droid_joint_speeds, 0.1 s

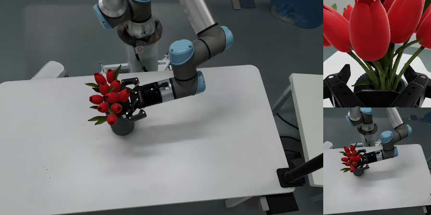R joints 148 -113 -99 -126 24 153, 547 171 213, 57 -81 -16, -80 -59 12, 88. Camera 871 486 987, -43 -18 -88, -40 92 1

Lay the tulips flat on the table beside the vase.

[-0.01, 0.00, 0.00, 0.01, -0.01, -0.01, 0.45]
